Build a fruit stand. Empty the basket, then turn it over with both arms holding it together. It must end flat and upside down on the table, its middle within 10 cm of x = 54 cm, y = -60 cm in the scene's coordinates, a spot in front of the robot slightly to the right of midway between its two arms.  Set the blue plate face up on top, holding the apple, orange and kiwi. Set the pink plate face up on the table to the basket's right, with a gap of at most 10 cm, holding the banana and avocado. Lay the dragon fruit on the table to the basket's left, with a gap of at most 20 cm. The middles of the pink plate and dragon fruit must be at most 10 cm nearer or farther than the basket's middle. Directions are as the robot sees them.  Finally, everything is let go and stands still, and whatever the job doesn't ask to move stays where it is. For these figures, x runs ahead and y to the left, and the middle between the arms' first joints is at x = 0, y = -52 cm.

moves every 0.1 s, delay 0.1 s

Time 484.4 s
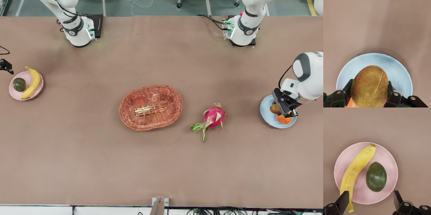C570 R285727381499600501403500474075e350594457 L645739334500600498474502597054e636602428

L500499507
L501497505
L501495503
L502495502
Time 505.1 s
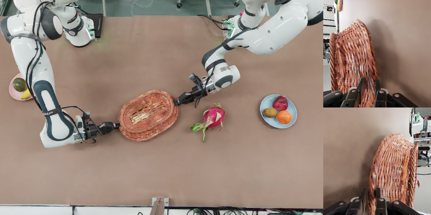C570 R438754318585544528541410515017e370650392 L514753347416544469541590517019e621628398

R497502503500499504509 L498505498499501498506
R499499502501500502509 L499504498500501499506
R499498501 L501503498
R492497497 L509503502
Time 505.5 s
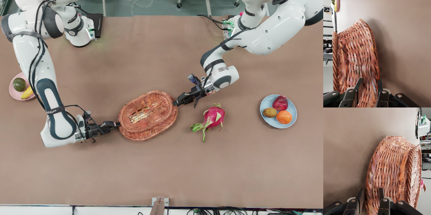C570 R437755319583548529545412517025e371649392 L513754346417546470543589516025e619628398

R485498493 L515503506
R478498491 L522503509
R473498489 L527502513
R473495487 L527496515
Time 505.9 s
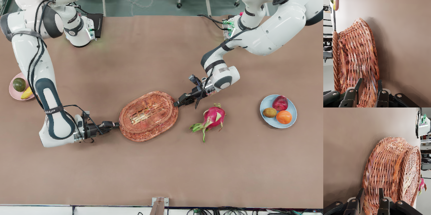C570 R434755319583549529546413516025e370648392 L516755345417547469543588518025e621628398

R476492486 L525490516
R479468484 L524465518499503501500
R480446484 L525441520498503501500
R479422486499499499500 L526415521498504500500
